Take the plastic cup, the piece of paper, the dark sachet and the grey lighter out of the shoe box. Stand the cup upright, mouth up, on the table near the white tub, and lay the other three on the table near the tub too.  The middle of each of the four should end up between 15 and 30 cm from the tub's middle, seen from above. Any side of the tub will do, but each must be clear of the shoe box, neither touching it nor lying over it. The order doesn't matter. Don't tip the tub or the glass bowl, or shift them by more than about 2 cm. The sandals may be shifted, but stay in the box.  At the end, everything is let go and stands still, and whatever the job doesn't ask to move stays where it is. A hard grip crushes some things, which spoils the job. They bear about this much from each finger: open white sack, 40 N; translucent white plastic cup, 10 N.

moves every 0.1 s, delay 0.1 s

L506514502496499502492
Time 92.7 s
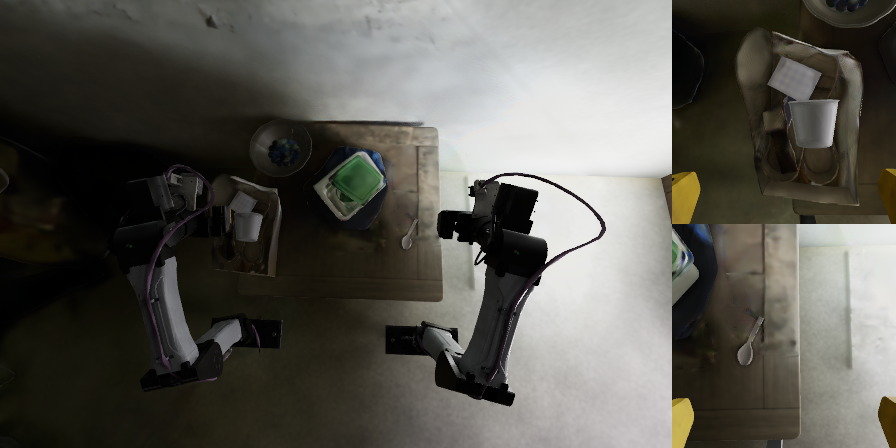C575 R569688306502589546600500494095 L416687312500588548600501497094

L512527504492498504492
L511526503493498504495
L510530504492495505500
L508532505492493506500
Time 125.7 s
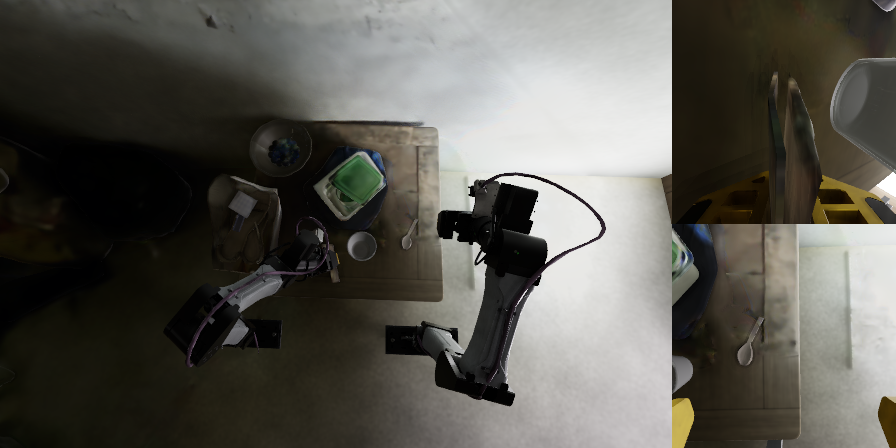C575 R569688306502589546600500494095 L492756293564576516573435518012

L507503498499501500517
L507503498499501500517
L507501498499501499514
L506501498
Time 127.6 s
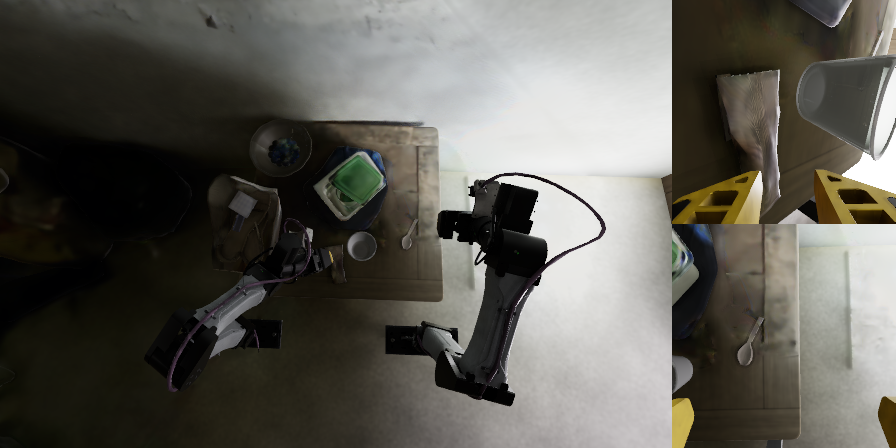C575 R569688306502589546600500494095 L486745294573564525563423513027

L461469513493488510540
L459480513489487513540
L459495507487488514527
L456505506487487514508
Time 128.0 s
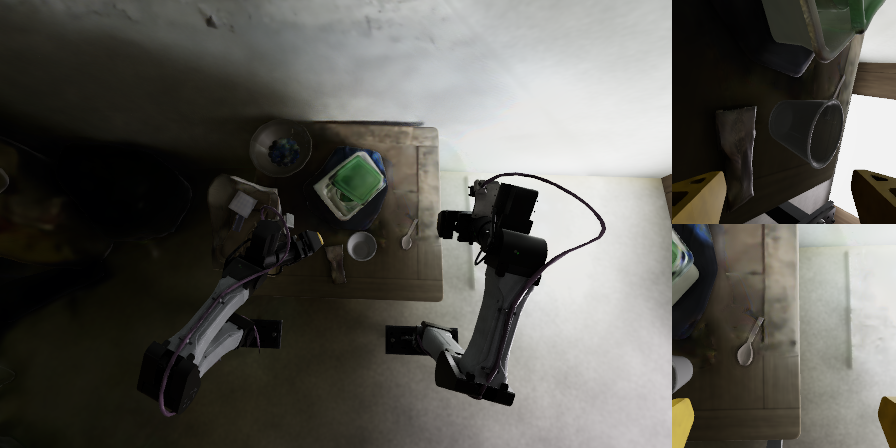C575 R569688306502589546600500494095 L477730302567565534562425521068

L455508509488487514500
L455510512489487514500
L456509514490487513500
L455508515490487513500
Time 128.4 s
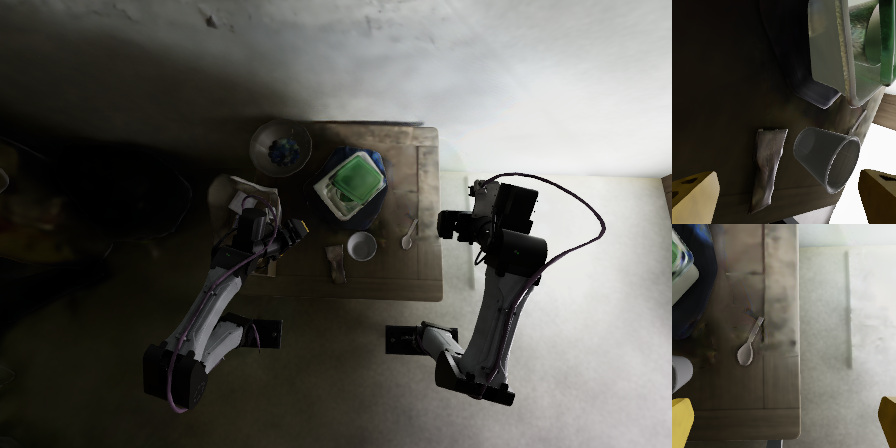C575 R569688306502589546600500494095 L465730308555575537565434538073

L456508515491487512500
L455507516491487513500
L455507516491487513500
L456506516490488512500
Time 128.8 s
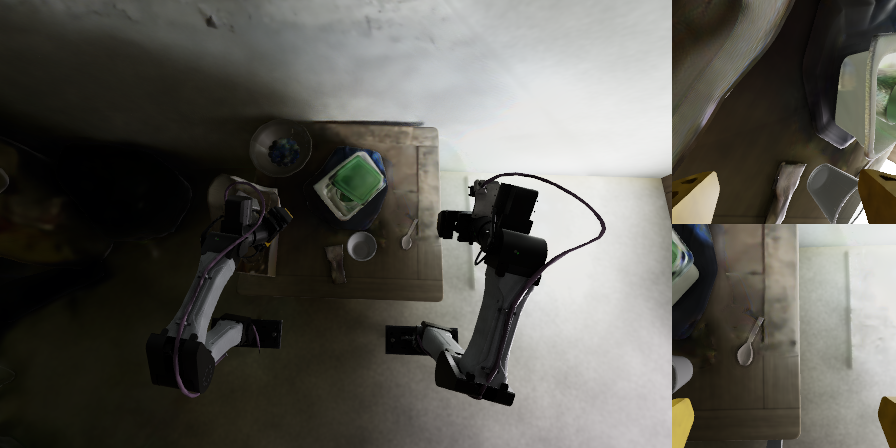C575 R569688306502589546600500494095 L453731316542583538564444552073

L455506515490487512500
L455507514490487512500
L457507511490488512500
L467506505492491510500
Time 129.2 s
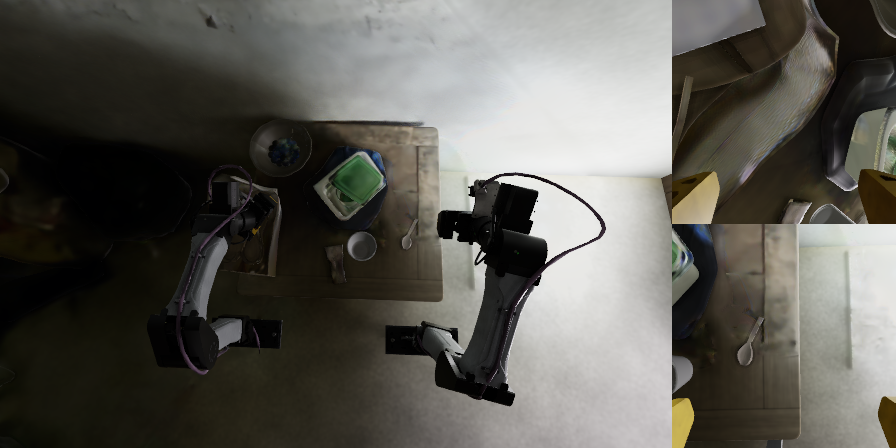C575 R569688306502589546600500494095 L441731324529588537560453564073

L472506502493492509500
L475505500493493508500
L474505502493493507500
L475504501493493507500
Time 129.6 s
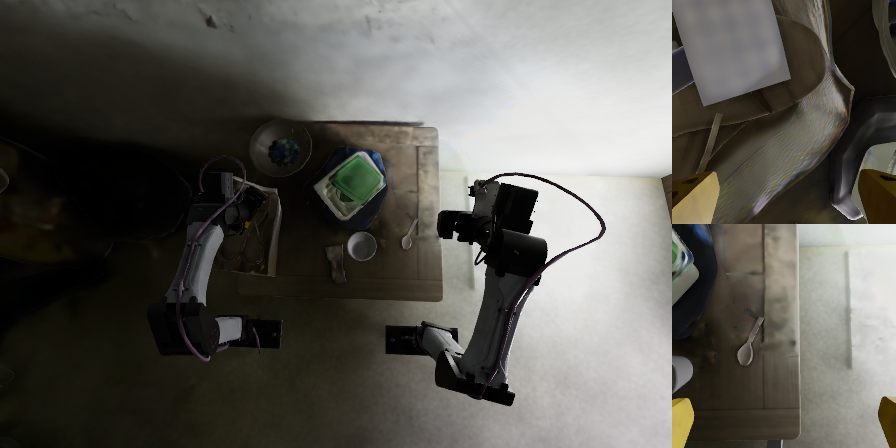C575 R569688306502589546600500494095 L434732328521591535559460570073

L479505498493493506500
L482504496494494505500
L483504496494495504500
L483504496494495504500
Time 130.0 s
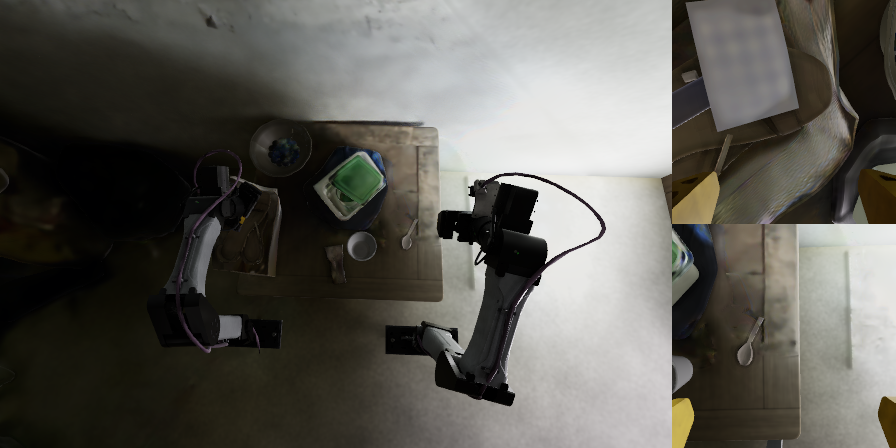C575 R569688306502589546600500494095 L430732331516593534557463574073

L483504497494495504500
L485505496494495504500
L487505494495496504500
L489504492495496503500
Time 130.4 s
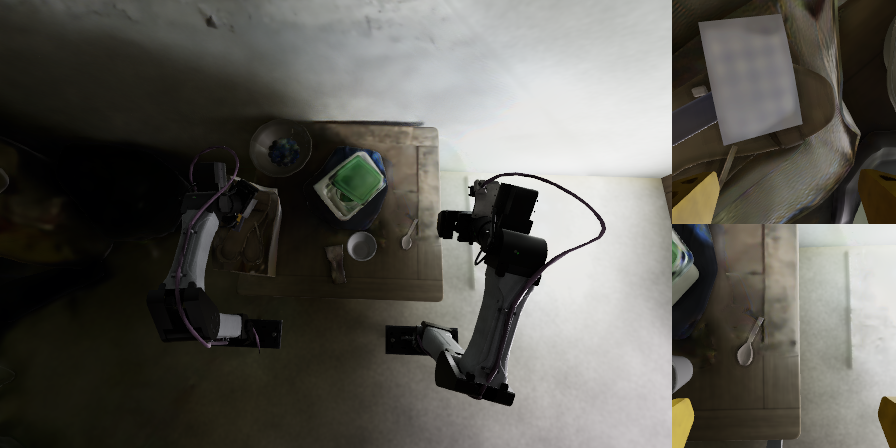C575 R569688306502589546600500494095 L427732332513594533556466576073

L491504492496497503500
L491503492496497502500
L491503492496497502500
L492503492496497502500
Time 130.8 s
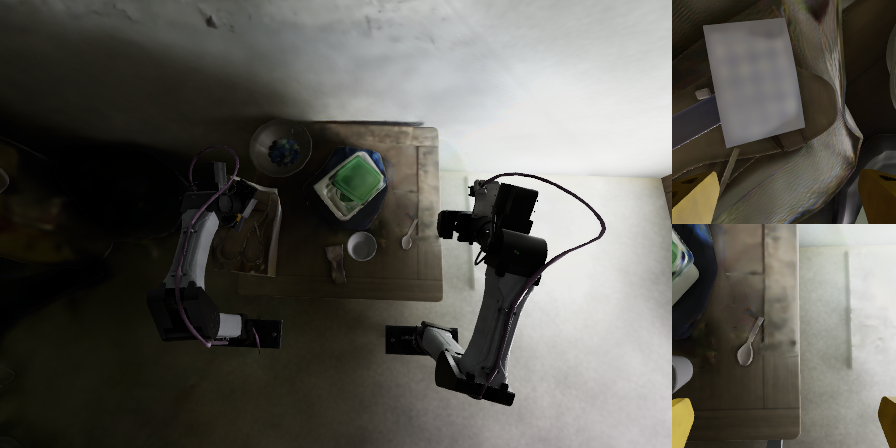C575 R569688306502589546600500494095 L427732332512594532555467576073

L493503493496498502500
L496502495497499501500
L498501497
hold
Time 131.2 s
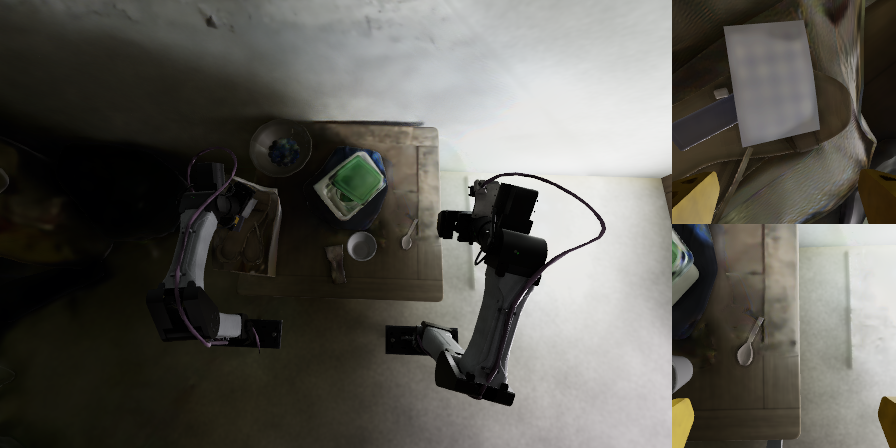C575 R569688306502589546600500494095 L425733331510595530554470578073

hold
hold
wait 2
L503511504497501500500
L505521506493502501500
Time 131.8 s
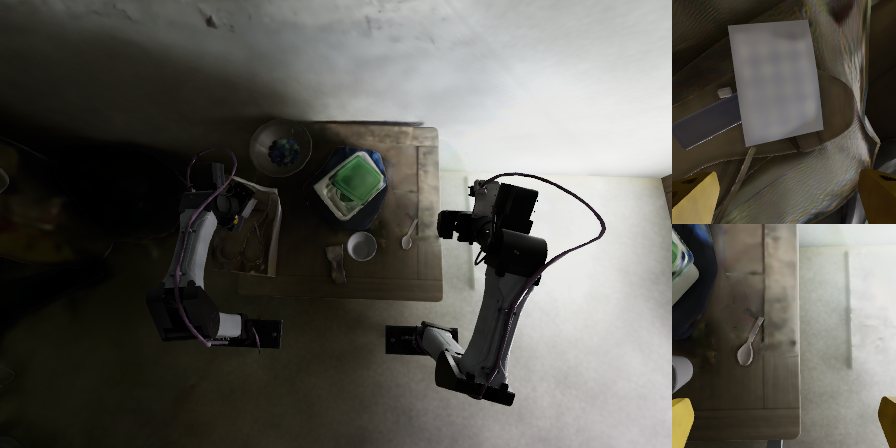C575 R569688306502589546600500494095 L425733330510595529554471579073

L505521505493502501500
L505521504493501501500
L506516503495502500500
L507515504495502500500
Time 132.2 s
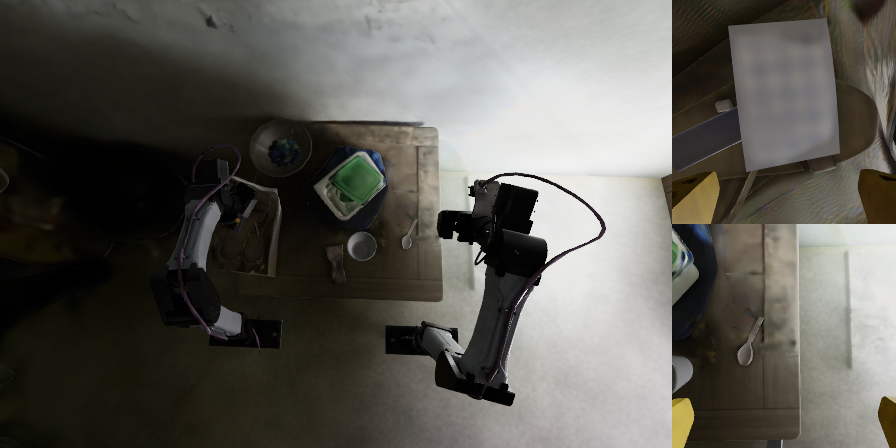C575 R569688306502589546600500494095 L425740332509597521554477581073

L506512502496502500500
L506510502497502500500
L506508502498501500500
L506509502497501500500
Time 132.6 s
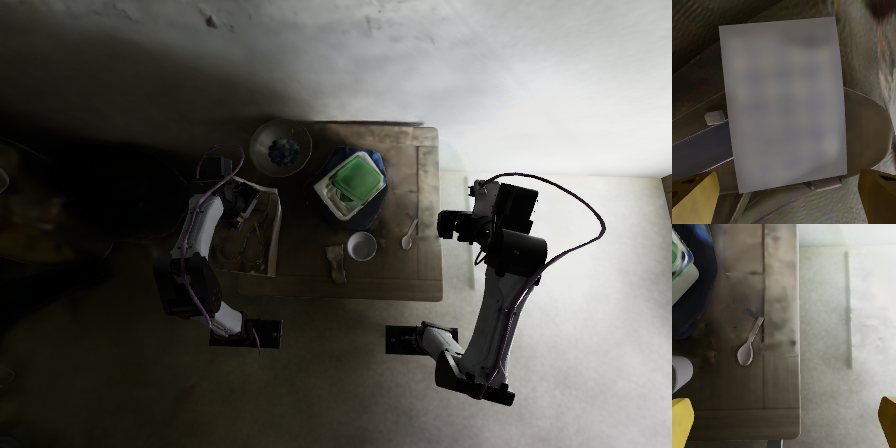C575 R569688306502589546600500494095 L425744333510598517554481582073

L506510501497501501500
L506510501497501501500
L506510501497501500500
L505507501
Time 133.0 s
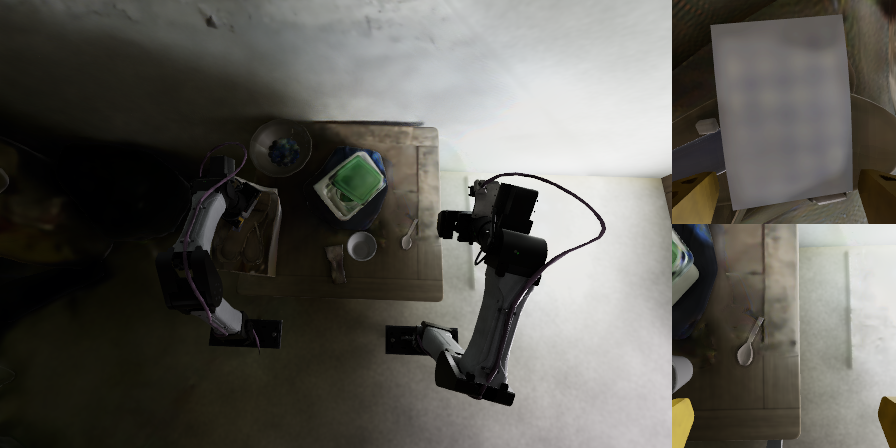C575 R569688306502589546600500494095 L425747334509599514555483582073

L505504500
L505502499
L505502499
L505502499
L505502499
L505502499
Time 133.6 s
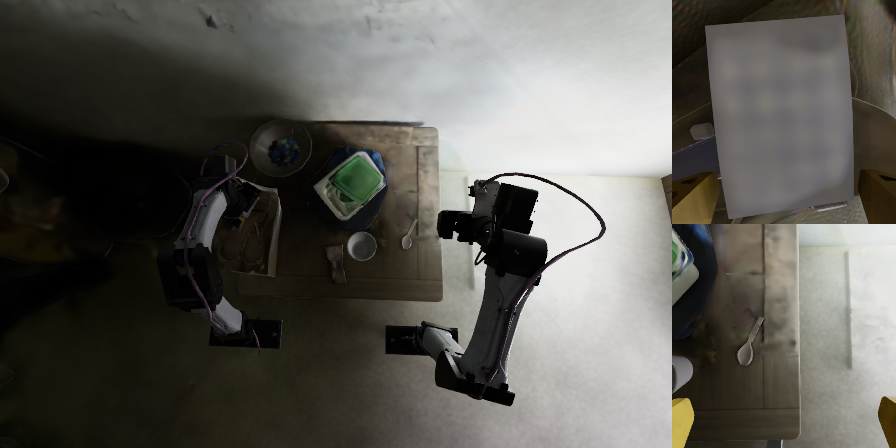C575 R569688306502589546600500494095 L426748334509599513555484582073

L503502499
L502502499
L500502499
L500502499
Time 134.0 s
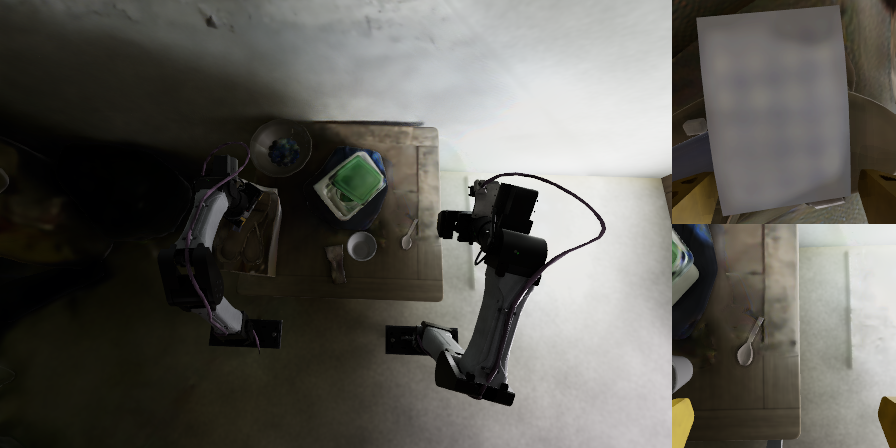C575 R569688306502589546600500494095 L427748334510599513555484582073

L500502499
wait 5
L500502499
L500502499499500500484
L500502499499500500484
L500501499500500500491
L500500500500500500495
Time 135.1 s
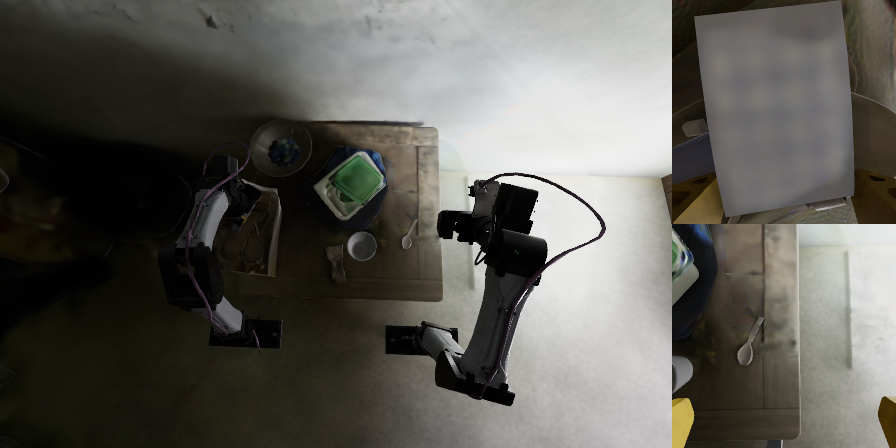C575 R569688306502589546600500494095 L427748334510599512555484582064

L498490498503500500495
L496480497506499500495
L495467496510499500505
L496454496514500500500
L496445499517500500500
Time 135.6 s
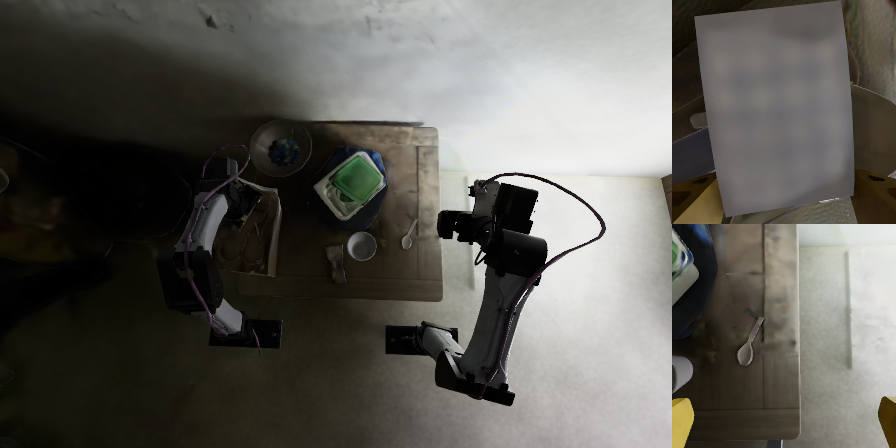C575 R569688306502589546600500494095 L427746333510598515555482581063

L495444500517500500500
L496460499512500500500
L496476498507500500500
L497486498504500500500
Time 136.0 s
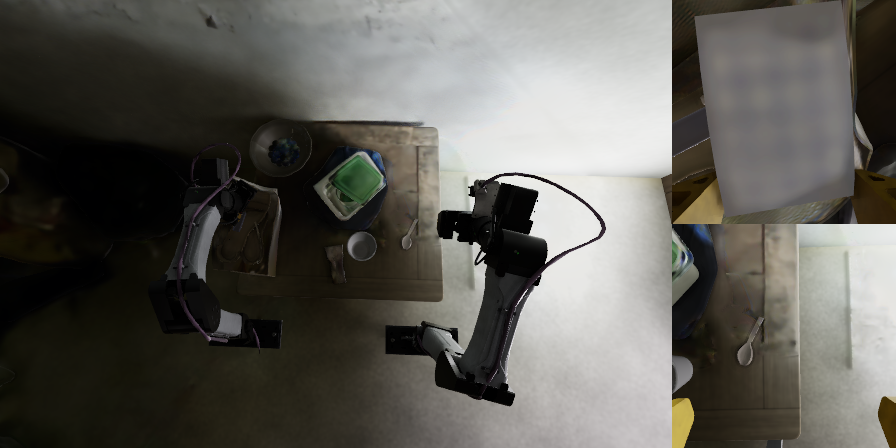C575 R569688306502589546600500494095 L426734333509595528555471579063

L497489498
L497488499503500500500
L497487499503500500500
L497487500503500500500
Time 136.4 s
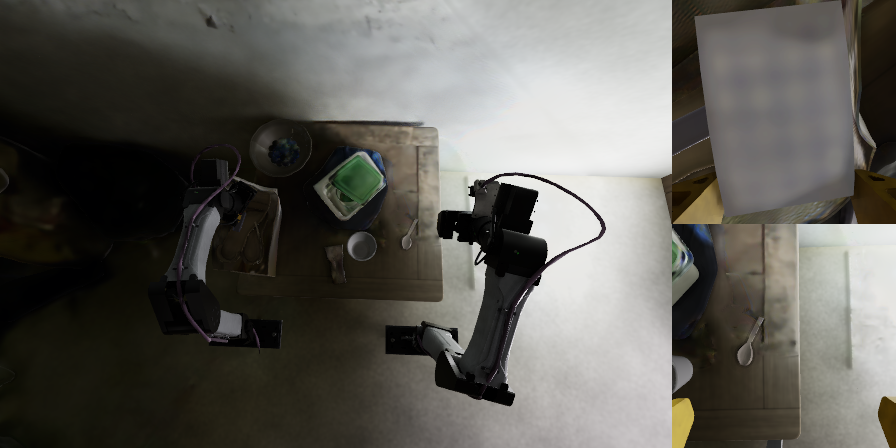C575 R569688306502589546600500494095 L426734332510596528555471579063

L498489501503500500500
L499492502
L500496502
L500497502
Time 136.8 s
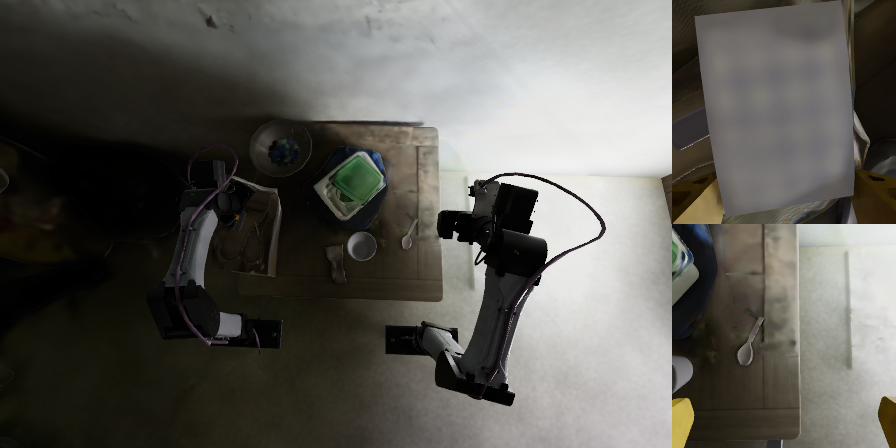C575 R569688306502589546600500494095 L425732332509595530554470578063

L500497503
L500498503
L500499502
hold
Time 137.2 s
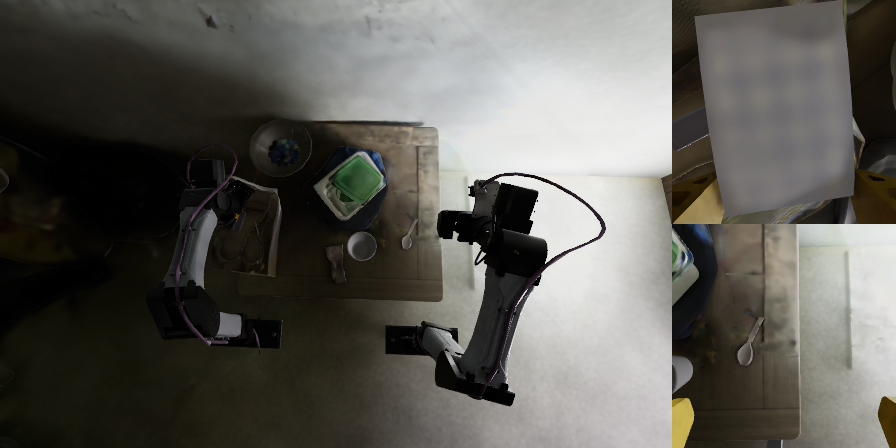C575 R569688306502589546600500494095 L425731332510595531555469578063

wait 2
L511501490501505502500
L523501481502511504500
L524501478502511504500
L528502475503513506500
L526504474503513507500
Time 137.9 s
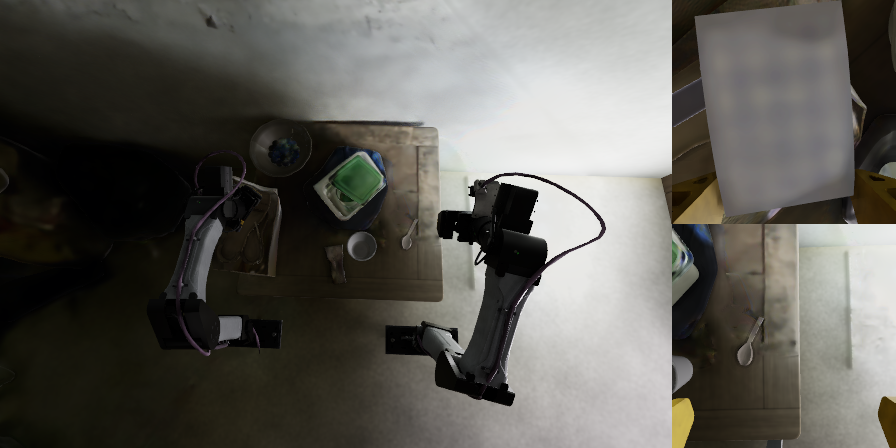C575 R569688306502589546600500494095 L431729327511594532561468572063

L528507469503514508500
L530505469503515508500
L528504470504515509500
L527505471504514509500
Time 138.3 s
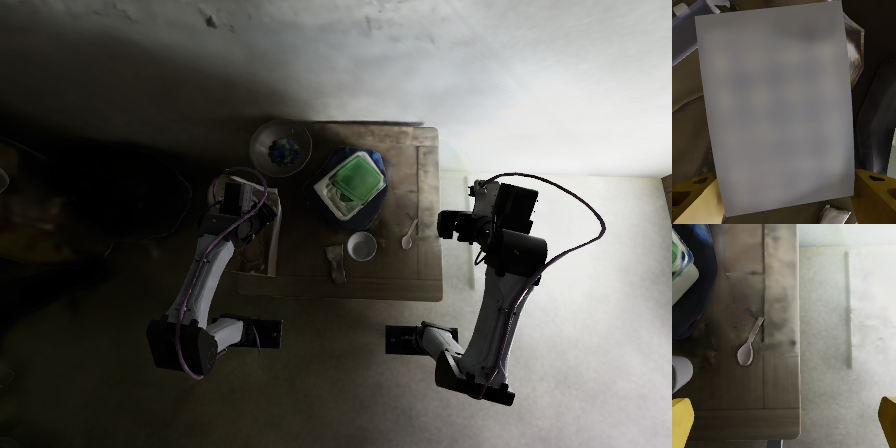C575 R569688306502589546600500494095 L442729318512594533574470560063

L527507470504514509500
L526507470503513510500
L526506471504513509500
L525507470503512509500
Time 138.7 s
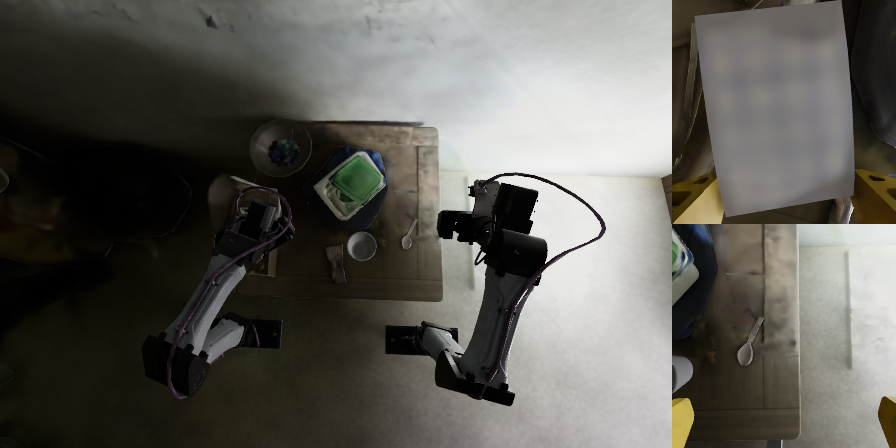C575 R569688306502589546600500494095 L453729308512593535586472543063

L523509468503511510500
L521509469503510510500
L518518472504512511500
L515527474504513512500
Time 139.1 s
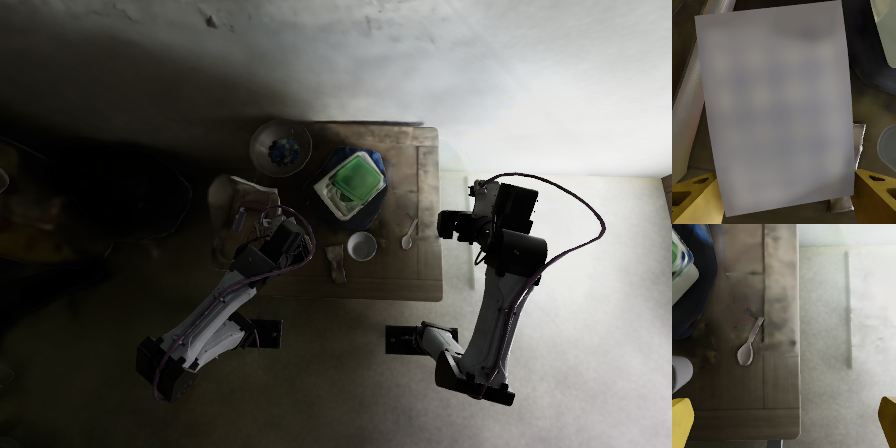C575 R569688306502589546600500494095 L464729298513592537594477524063

L508525484504509510500
L503530494505509508500
L500537502506510507500
L499544502506512508500
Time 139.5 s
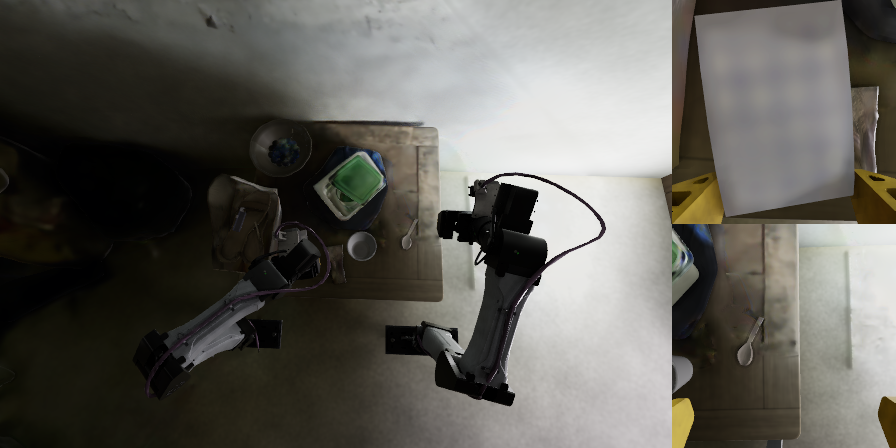C575 R569688306502589546600500494095 L468736291511592537598484511063

L500542504503511508500
L503534506502509507500
L503529507501507507500
L500526505501505506500
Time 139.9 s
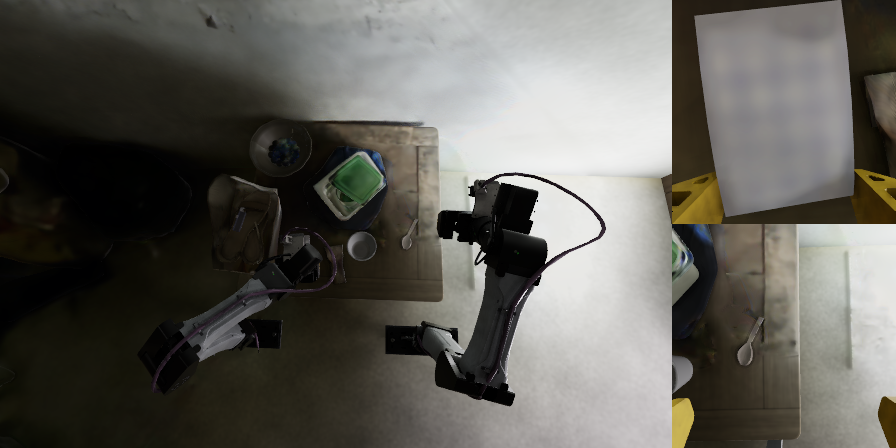C575 R569688306502589546600500494095 L467748291508593536600491501063

L498521503500504505500
L497519501499502506500
L497517500498501506500
L496518500497500507500
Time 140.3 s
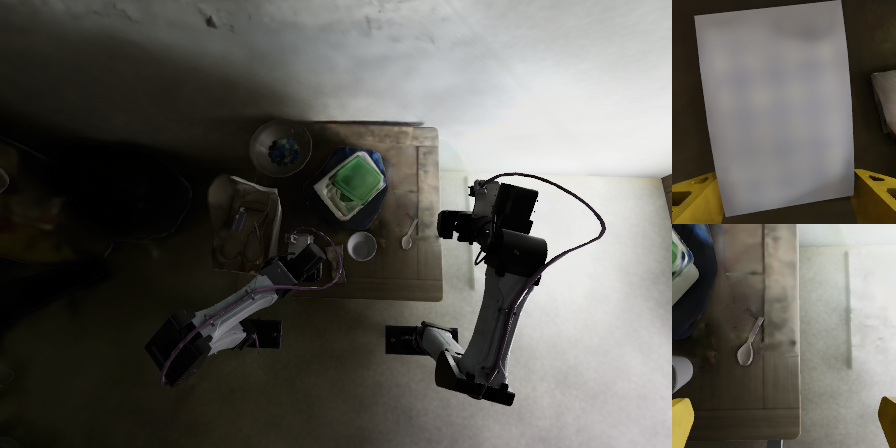C575 R569688306502589546600500494095 L468752292507594535600494497063

L496516500497500506500
L497514501497500506500
L498512502498500505500
L499509502499500503500
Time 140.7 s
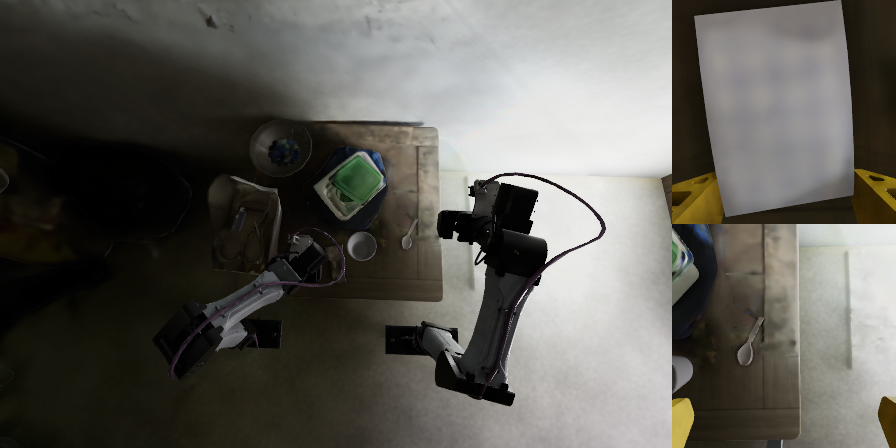C575 R569688306502589546600500494095 L467756291502595531600499497063

L498508502
L498506501500500502514
L498507501500500502513
L497507500499500502508
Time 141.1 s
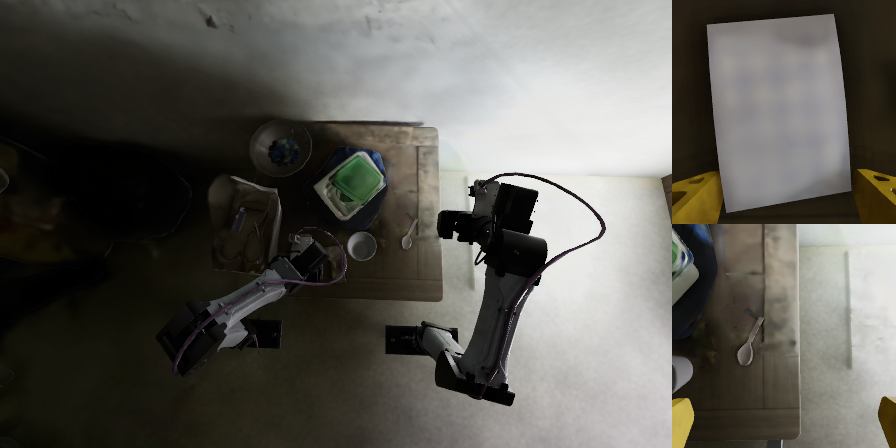C575 R569688306502589546600500494095 L468757291502595530600499497071

L497507500
L497507500
L497507499
L497505499
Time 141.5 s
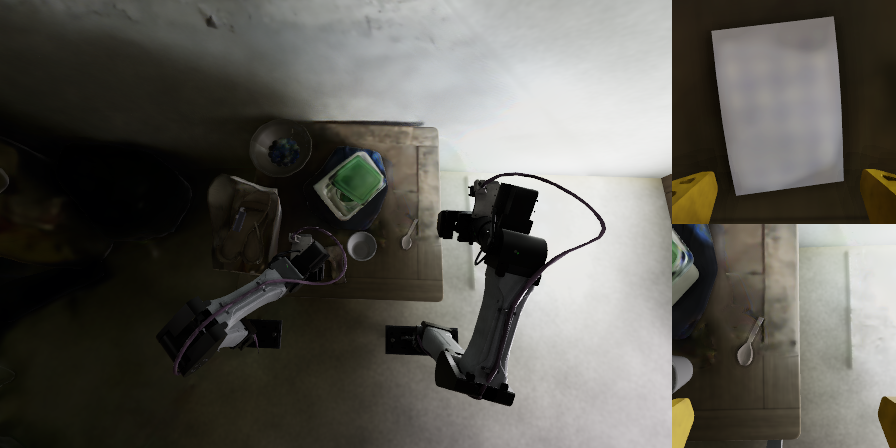C575 R569688306502589546600500494095 L468758292501595530600500497075

L498503499
L498502499
L498502499
L498502499
L498502499
L498502499
L498501499
L498501499
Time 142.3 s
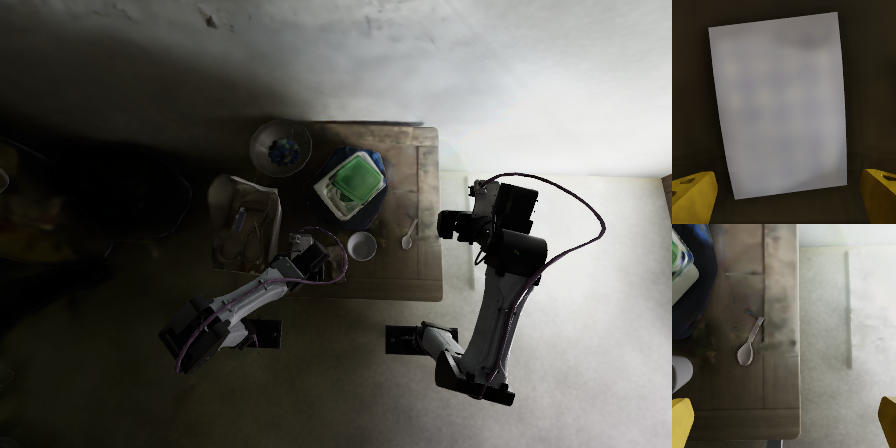C575 R569688306502589546600500494095 L468759292501596530600500497075

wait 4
L500488500505500497500
L501475500510500493500
L497458504513501490500
L493445510514502489500
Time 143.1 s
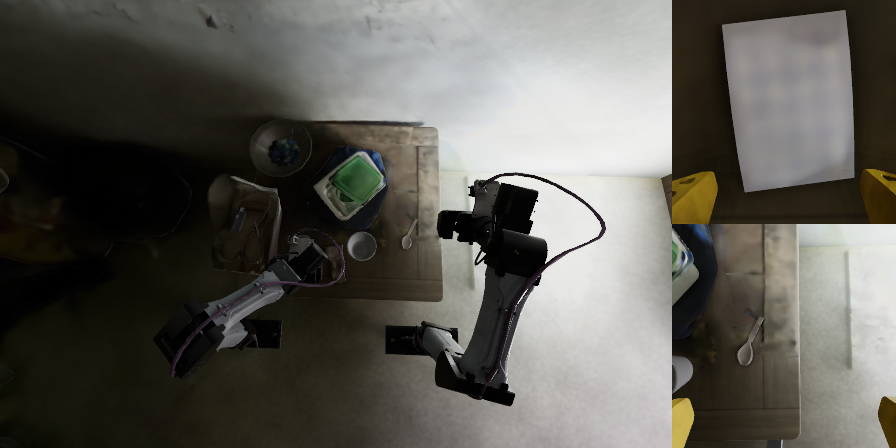C575 R569688306502589546600500494095 L466756291503594533600498497075

L479442515506505496500
L465442519498509504500
L462455520494512507462
L464471513492515508462
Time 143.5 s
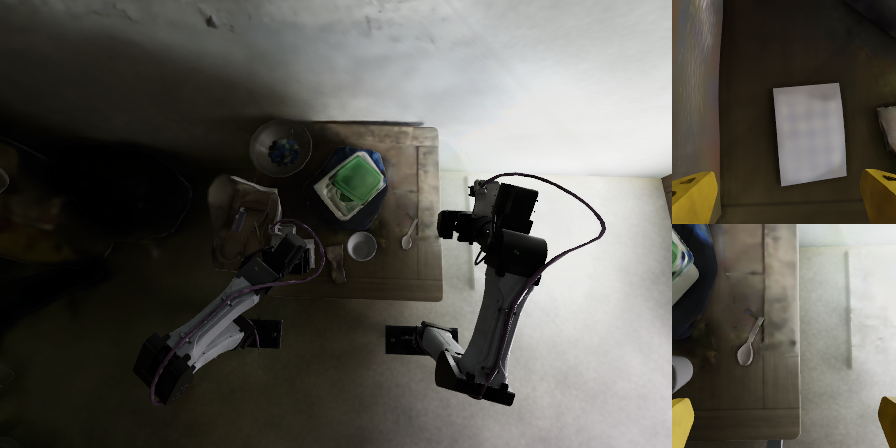C575 R569688306502589546600500494095 L459738299507590542600493498067

L466488506490517508480
L478494502491516505500
L480494508493515503500
L478494513495515502500
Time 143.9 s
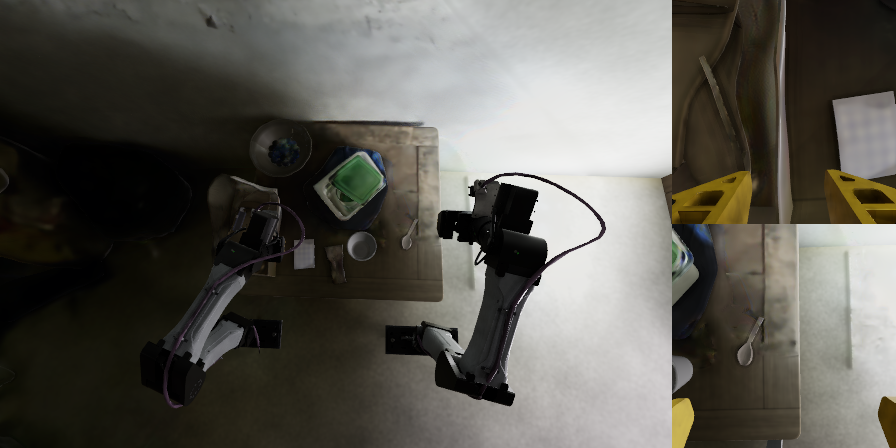C575 R569688306502589546600500494095 L446734303502594534600501490038

L472494519495513503500
L479494516497512502500
L480494517497513501500
L478494519497513501500
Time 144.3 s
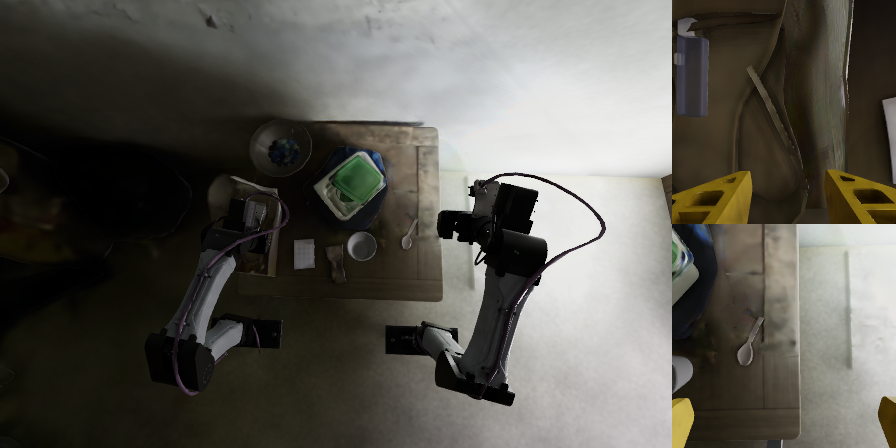C575 R569688306502589546600500494095 L435735308499596527599506484038

L472494522497512502500
L479494519498512501500
L483494516499512501500
L487494515499511500500
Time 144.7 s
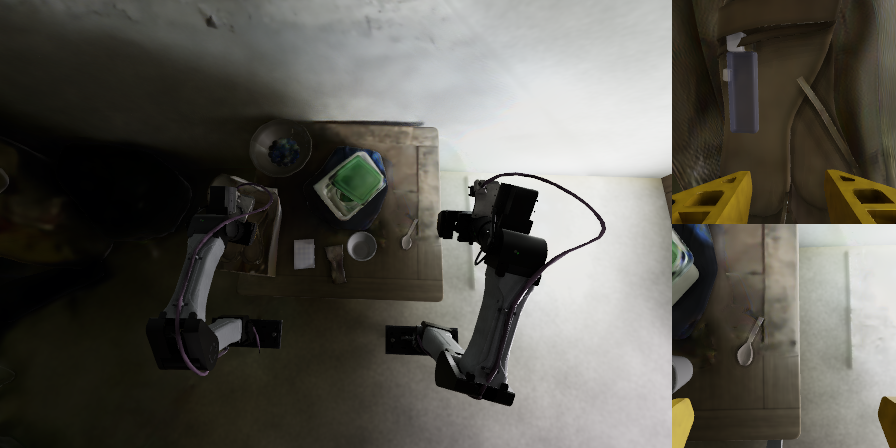C575 R569688306502589546600500494095 L424735314497597523597509477038

L487494515499509500500
L490494513500507499500
L493494511500507499500
L495493509500506499500
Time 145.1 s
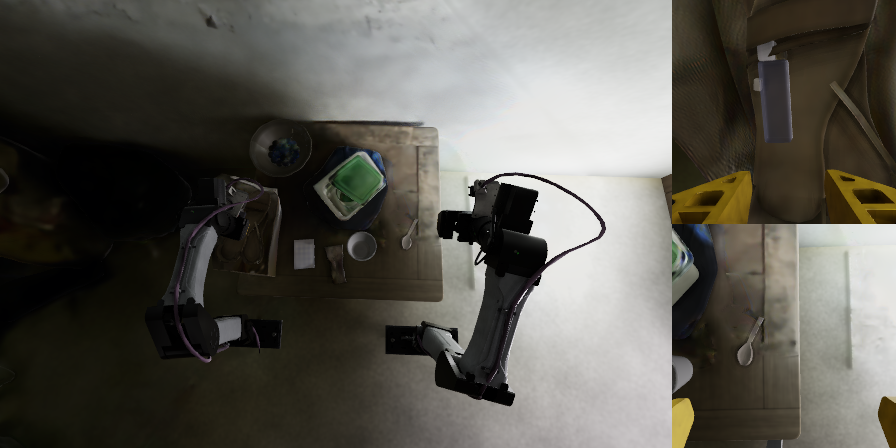C575 R569688306502589546600500494095 L418736317495598520595511471038

L497493510501505498500
L497494509501504498500
L497494509501504498500
L497494509501503498500
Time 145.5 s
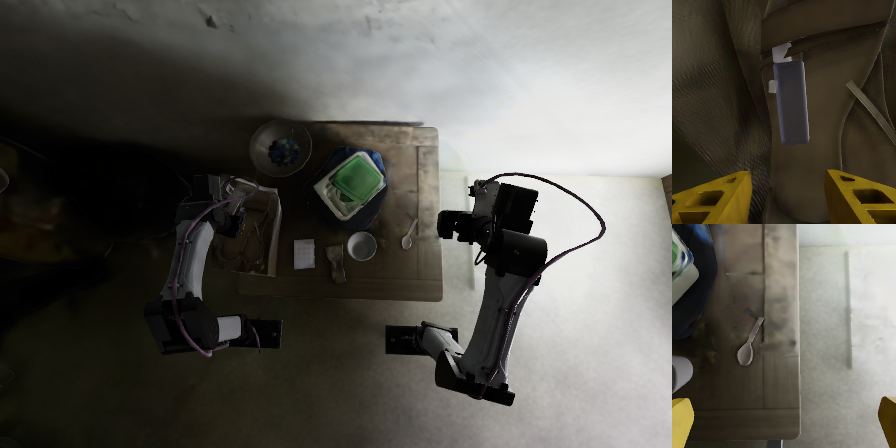C575 R569688306502589546600500494095 L415736319495598519594511468038

L499494509501503498500
L501493507501503498500
L503493506501502498500
L504493505502502497500
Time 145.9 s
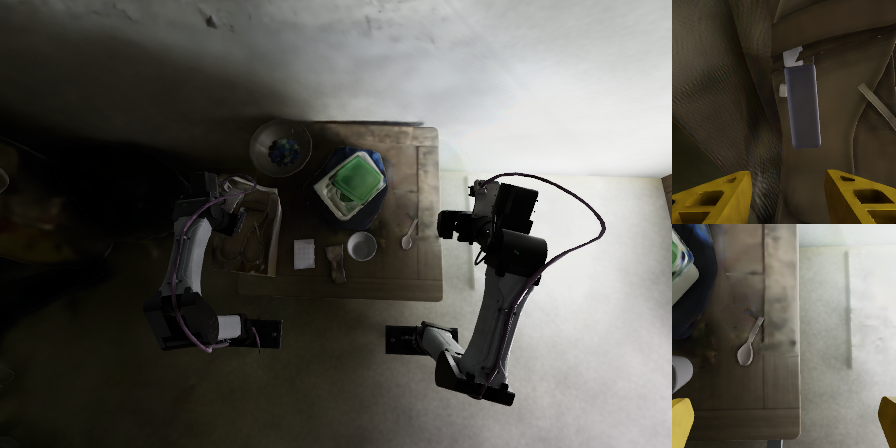C575 R569688306502589546600500494095 L414736320494598519593512466038

L503494504502501497500
L504494504502501497500
L504494504502501498500
L504496503
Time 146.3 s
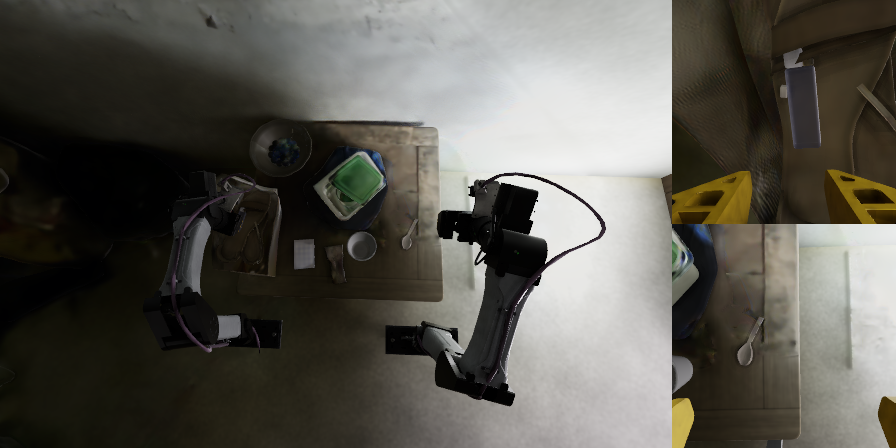C575 R569688306502589546600500494095 L414735320495598519593511466038

L503498502
L502499500
hold
hold
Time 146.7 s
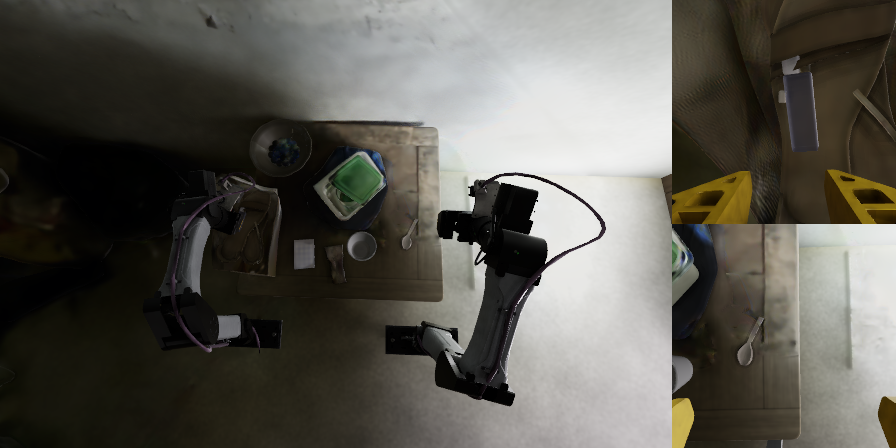C575 R569688306502589546600500494095 L415734321496598520593511466038

hold
L504510502496497499500
L507521503492494498500
L507529504489492497500
L507532502489492497500
L505525502491492498500
